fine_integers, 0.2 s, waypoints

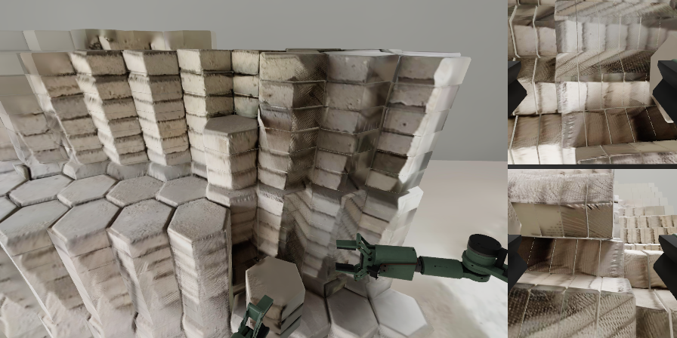R 602 -229 955, 24 96 -12, 2 12 99, 75. L 432 -28 955, 83 -54 -12, -10 6 -99, 75. Base. Head 0 28. Camera 96 -3 1501, 89 2 -46, 2 -100 0
60187,-22853,95502,2617,22211,19603,7540,43156,-2794,95478,-9440,17303,-15380,7540,0,0,0,0,4916

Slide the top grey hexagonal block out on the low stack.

60177,-22827,95508,2723,22150,19678,7540,43153,-2802,95484,-9457,17305,-15429,7540,1913,-616,35,0,4915
